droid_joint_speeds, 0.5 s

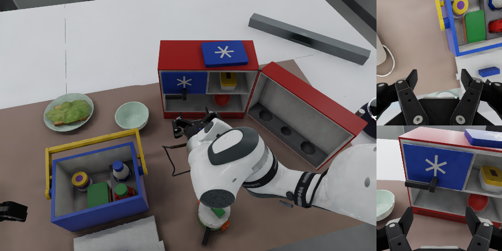R joints 35 -3 0 -132 -101 141 118, 573 -116 222, 92 -9 -39, -7 -99 8, 78. L joints -11 -39 3 -142 0 106 6, 359 384 249, 6 -3 -100, -19 -98 1, 77. Camera 135 9 834, 54 -13 -83, -23 -97 0

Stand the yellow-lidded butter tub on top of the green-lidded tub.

[-0.10, -0.06, -0.07, -0.13, -0.35, -0.11, 0.36, 0.11, 0.00, 0.00, 0.00, 0.00, 0.00, 0.00, 0.00, 0.13]
